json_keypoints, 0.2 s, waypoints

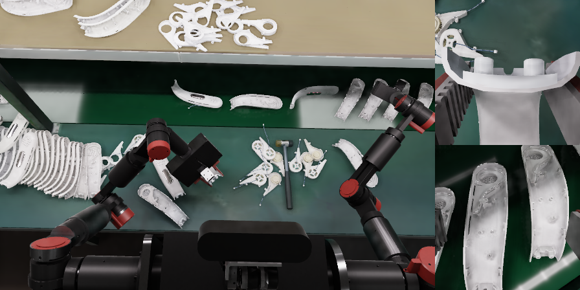R 633 -560 120, 56 -33 -76, -51 -86 -1, 69. L 306 55 137, -19 -51 -84, -63 72 -29, 41. Camera -23 56 1202, 38 -1 -92, 2 -100 1
{"right": {"points": [565.3, -520.9, 210.7, 655.7, -522.1, 120.1, 610.0, -598.9, 119.5]}, "left": {"points": [328.4, 116.6, 237.6, 286.4, 77.2, 128.1, 324.7, 33.8, 145.8]}}

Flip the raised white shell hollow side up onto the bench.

{"right": {"points": [565.2, -521.1, 210.8, 655.8, -522.1, 120.1, 609.8, -599.2, 119.6]}, "left": {"points": [338.4, 116.0, 283.9, 322.9, 21.9, 210.4, 338.6, 13.7, 220.3]}}
